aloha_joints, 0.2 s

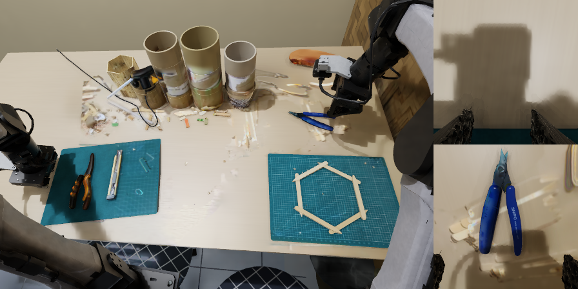R joints -2 137 129 -79 -14 -81, 478 -203 90, 6 25 -97, 98 -20 0, 89. L joints 48 107 64 -36 -17 -52, 206 536 20, -9 33 -94, 98 20 -2, 45. Camera 44 2 572, 49 14 -86, 15 -99 -8
[0.845, 1.870, 1.125, -0.620, -0.293, -0.901, 0.48, -0.038, 2.389, 2.257, -1.385, -0.252, -1.408, 0.95]

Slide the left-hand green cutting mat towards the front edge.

[0.842, 1.917, 1.117, -0.556, -0.320, -0.926, 0.48, -0.038, 2.389, 2.257, -1.385, -0.252, -1.408, 0.96]
